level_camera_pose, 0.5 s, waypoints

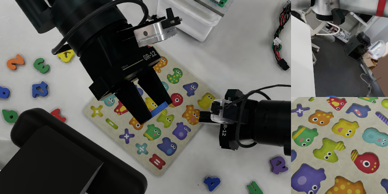R 133 795 99, -81 57 15, 18 0 98, 0. L 8 517 81, 59 10 -80, -55 -67 -49, 42. Camera 826, 0 98 18, 100 0 0
R533699275419557515518500598000 L502629270559510420445433451042

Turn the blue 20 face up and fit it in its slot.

L504653249525539412429445455032
